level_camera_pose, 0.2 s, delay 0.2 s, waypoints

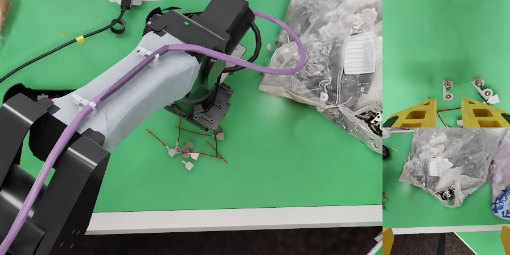R 271 548 266, -1 89 46, 100 1 0, 93. L -4 825 314, 4 100 9, 87 1 -50, 18. Camera 856, -1 94 33, 100 1 0
R568637316499589546600501500093 L499706329504600509587501450018

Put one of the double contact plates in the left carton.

L499710329504599510587502451017
